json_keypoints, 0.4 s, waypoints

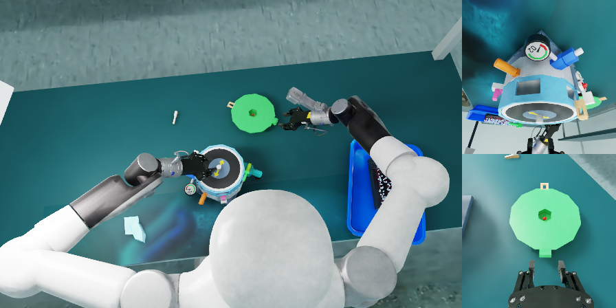R 579 -189 82, 33 62 -71, 88 -47 1, 41. L 377 100 214, 23 -67 -70, 95 33 0, 26. Camera 8 51 1260, 36 -2 -93, -9 -100 -1
{"right": {"points": [539.2, -263.6, 166.5, 552.1, -174.3, 81.6, 606.3, -202.9, 81.9]}, "left": {"points": [349.9, 180.5, 298.6, 399.0, 107.2, 214.1, 355.9, 92.3, 214.3]}}

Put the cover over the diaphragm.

{"right": {"points": [553.1, -240.5, 128.3, 565.7, -150.9, 43.6, 620.5, -179.9, 43.8]}, "left": {"points": [350.1, 180.6, 298.5, 399.6, 107.4, 214.1, 355.3, 92.2, 214.3]}}
